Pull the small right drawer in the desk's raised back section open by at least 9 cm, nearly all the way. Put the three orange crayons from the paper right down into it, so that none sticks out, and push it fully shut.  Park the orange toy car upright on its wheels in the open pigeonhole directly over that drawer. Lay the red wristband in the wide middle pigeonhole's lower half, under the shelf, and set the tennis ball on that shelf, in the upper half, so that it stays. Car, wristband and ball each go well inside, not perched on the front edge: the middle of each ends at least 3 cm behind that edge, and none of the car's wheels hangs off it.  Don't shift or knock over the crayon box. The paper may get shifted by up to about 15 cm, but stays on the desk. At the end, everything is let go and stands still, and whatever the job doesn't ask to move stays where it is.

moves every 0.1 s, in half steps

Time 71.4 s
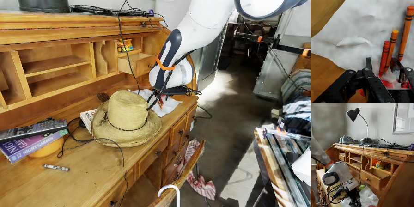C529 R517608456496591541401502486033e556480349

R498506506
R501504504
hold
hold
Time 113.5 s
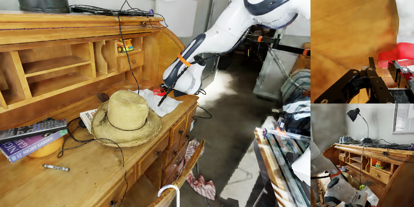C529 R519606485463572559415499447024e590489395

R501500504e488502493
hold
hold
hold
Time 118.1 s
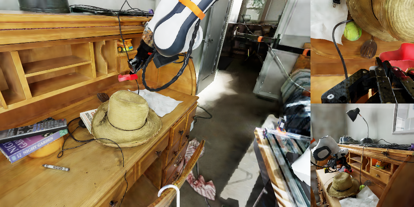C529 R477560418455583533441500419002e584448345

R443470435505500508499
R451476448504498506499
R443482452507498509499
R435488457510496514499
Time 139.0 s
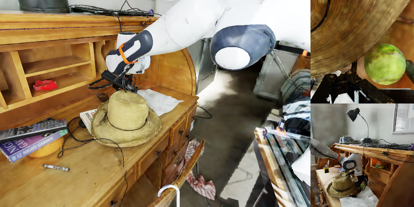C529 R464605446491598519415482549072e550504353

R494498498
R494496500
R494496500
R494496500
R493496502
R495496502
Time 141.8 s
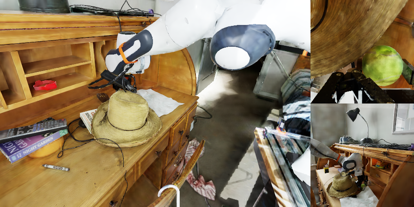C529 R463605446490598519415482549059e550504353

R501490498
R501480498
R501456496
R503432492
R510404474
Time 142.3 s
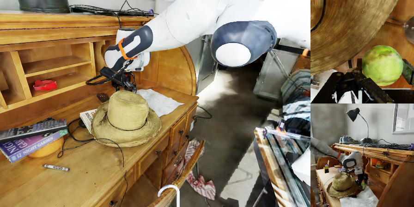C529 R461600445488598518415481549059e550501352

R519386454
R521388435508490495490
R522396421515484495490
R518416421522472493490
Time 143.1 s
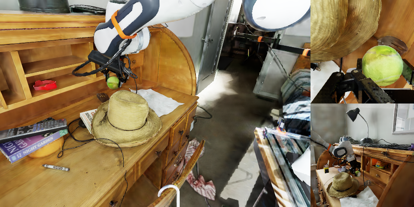C529 R455576427482593531407474525059e553481333

R504438453539452497490
R503436452539452497490
R501434449539452497490
R499434451539452497490
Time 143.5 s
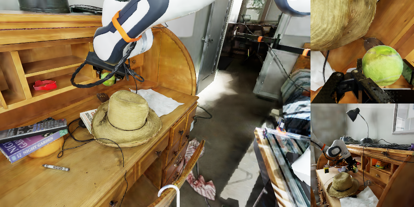C529 R451568419474587542404472499059e555476324

R499434451537452498490
R497438454537450498490
R496440458539450499490
R495444462539450497490
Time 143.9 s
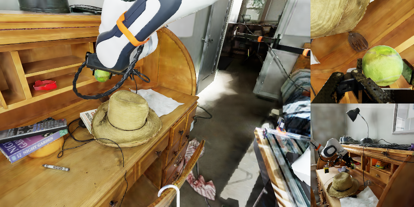C529 R447561412463579549407473474059e558472318

R493448461539450497490
R491450461539450497490
R487452459539450499490
R486454457539450499490
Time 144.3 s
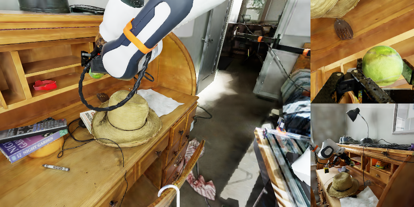C529 R443556407454571553414479453059e560470316

R485454454539450499490
R485454452539448499490
R484452451537448498490
R478452456537452503490
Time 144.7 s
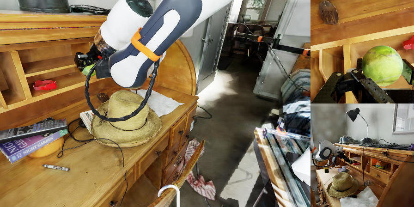C529 R438550401440561552429490430059e561468316

R471450462538454507490
R455452471537462516490
R442458479538466524490
R429466496535474528490
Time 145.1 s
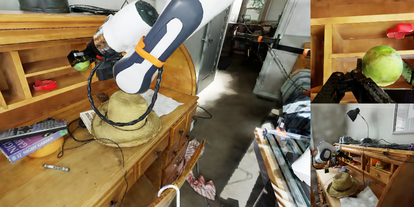C529 R432544397428548550441495419059e559470319

R416476508534480529490
R411486523531486526490
R410490531528492523490
R412494532522494521490
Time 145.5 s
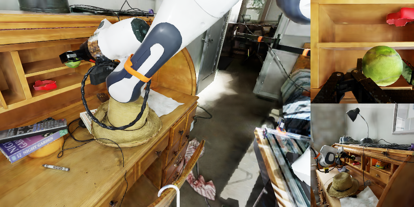C529 R422543401422535551445498417059e553481321

R415492529520496520490
R421490524519496518490
R425492524518496515490
R443494511514494509490
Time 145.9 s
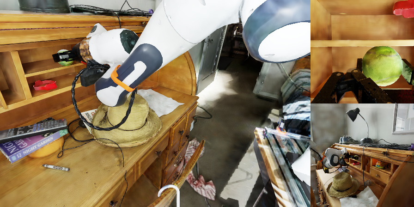C529 R414543406420528553444498417059e548492324

R446496508512494509490
R452496508511496506490
R455498507511496506490
R464498500511496504490
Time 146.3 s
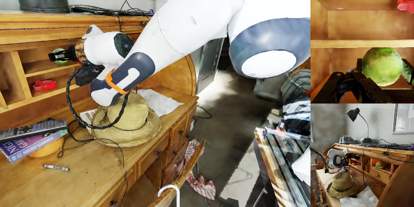C529 R409543410419525554444498417059e546499328

R467498497511496504490
R469498497509496503490
R469498497509496503490
R469500497509496503490
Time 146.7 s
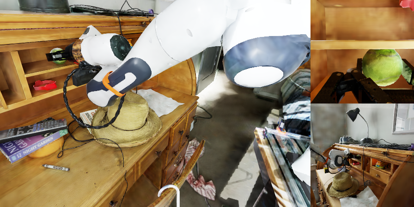C529 R406543411419523554444498417059e545505330

R471500498509496503490
R472500496509496503490
R476500491509496503490
R481500489508494501490
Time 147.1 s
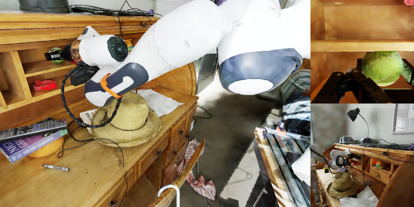C529 R404543413419521555444498418059e545509331

R485500484508494501490
R487500484506494500490
R489500483506496500490
R489500483506496500490
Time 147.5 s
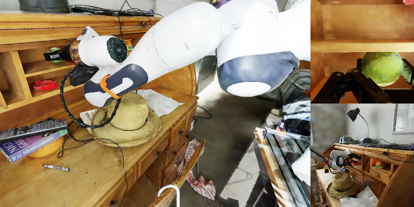C529 R403543413419521554444498417059e545510332

R492500486506496500490
R495500492506498500490
R498500493
R499500496
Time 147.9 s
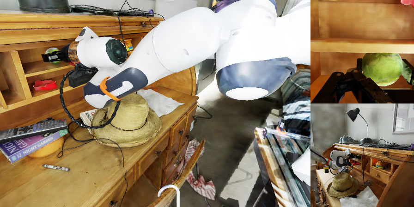C529 R402543411418519554445501416059e545512332

hold
hold
hold
hold
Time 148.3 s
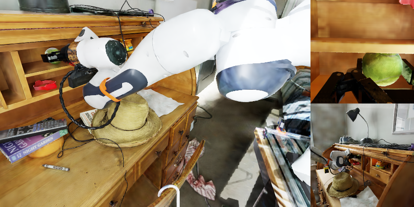C529 R402543411418519554445501416059e545512331

hold
hold
hold
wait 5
R504500501500500500525
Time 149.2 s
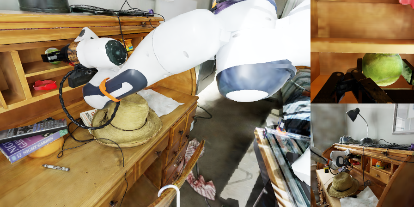C529 R402543411418519554445501416059e545512331

R504500501500500500525
R504500501500500500525
R502500501500500500518
R502500501500500500510
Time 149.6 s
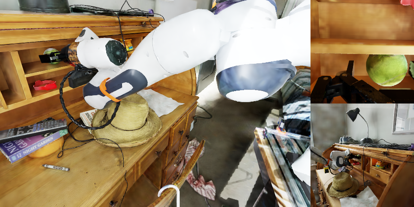C529 R402543411418519554445501416083e545512331

hold
hold
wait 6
R506498494499500497500
R515498488
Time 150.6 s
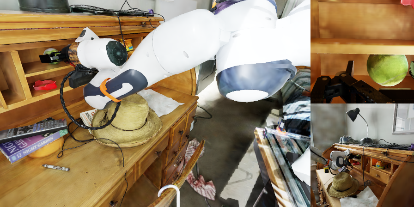C529 R402543411418519554445501416084e545511331

R537498475494500494500
R556496463493500489500
R575496451491500484500
R589494443488500481500
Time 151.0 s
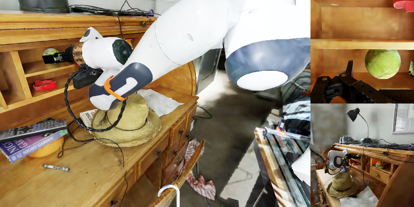C529 R408542407418521553446500416084e546503326

R574496455490500481500
R581498453489500479500
R585498454489500477500
R587496455490500475500
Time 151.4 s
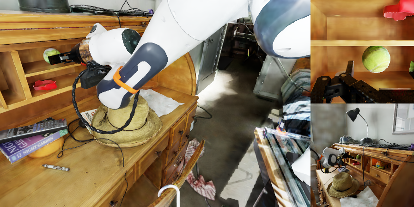C529 R417543400420530552445499416084e550488320

R584492456490500475500
R576492462489500477500
R567494469489500477500
R555496477490500479500
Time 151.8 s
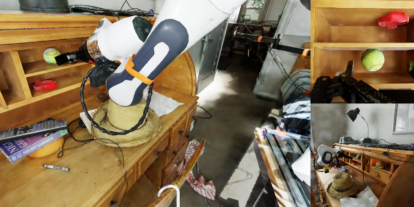C529 R426542393423538550445499416084e556476315

R545494487492498482500
R537494492493498485500
R531492496495498485500
R527490497497500486500
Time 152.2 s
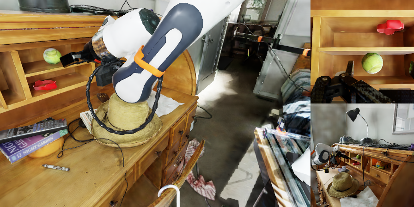C529 R431543391424543549445499416084e559470315

R523488496497500486500
R521488495498498489500
R518486502500500489500
R514486509499500491500
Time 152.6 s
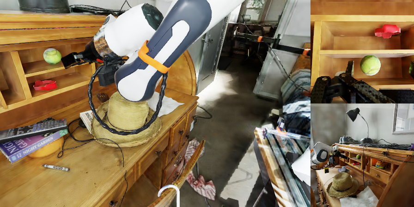C529 R433543388425546548446499416084e561468315

R510484512501500492500
R505484515501500492500
R503484514502500494500
R503484514502500494500
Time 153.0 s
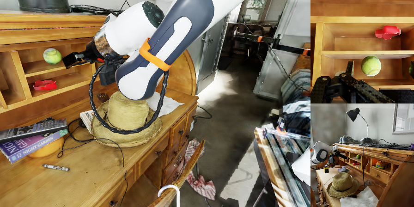C529 R434543389426548548445499416084e562466315

R502484513
R500488511
R499494504
hold
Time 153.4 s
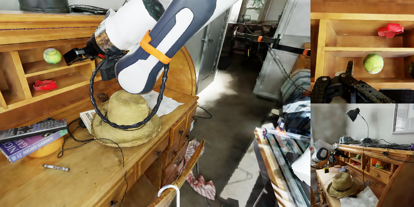C529 R435541390427549548445500416084e563465315

hold
hold
hold
hold
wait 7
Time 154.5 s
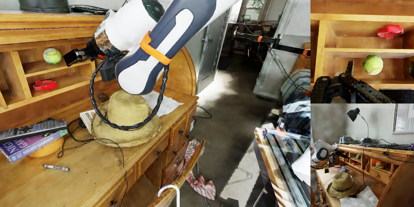C529 R435542390427549548446501416084e563465315

R497498501
R497496501
R497496501
R497496501
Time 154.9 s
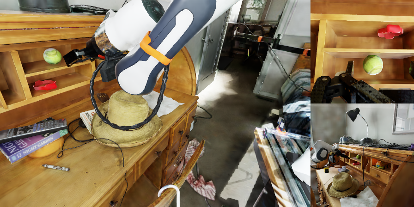C529 R435542390427549548446501416084e563465315

R497496501
R497496501
R497496501
R497496501
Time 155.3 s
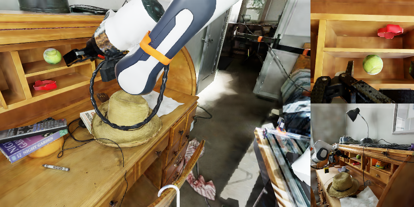C529 R435542390427549548446501416084e563465315

hold
hold
hold
hold
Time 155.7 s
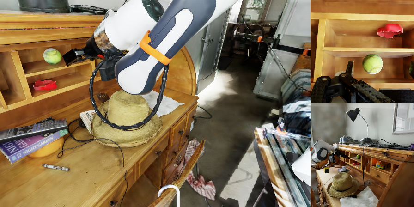C529 R434541390427549548446501416084e563465315

done
